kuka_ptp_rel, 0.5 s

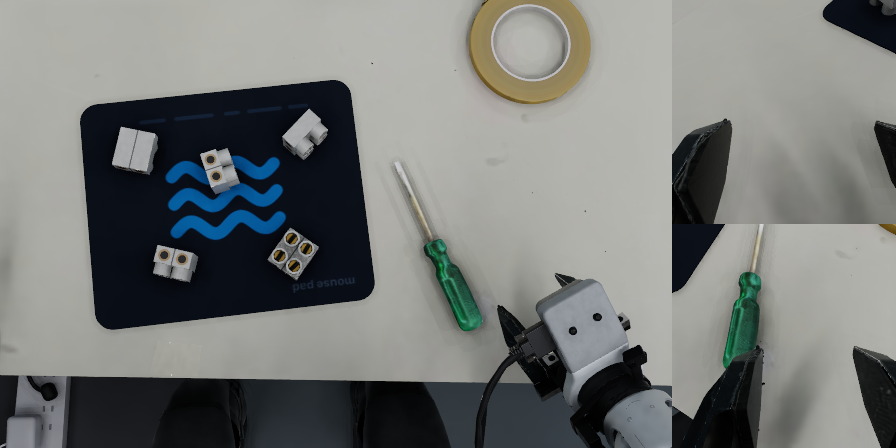R joints 40 -47 -27 -58 41 46 14, 168 -192 66, 66 29 -70, 48 -87 9, 51. L joints 11 51 30 10 -18 -1 -59, 244 323 54, 73 -41 -55, -60 -77 -21, 80. Camera 143 4 728, 14 -4 -99, -1 -100 4

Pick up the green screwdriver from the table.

R: PTP_REL {A1 8.23, A2 -19.85, A3 11.75, A4 0.11, A5 11.46, A6 -19.66, A7 -22.96}
R: GRIP(49.5)
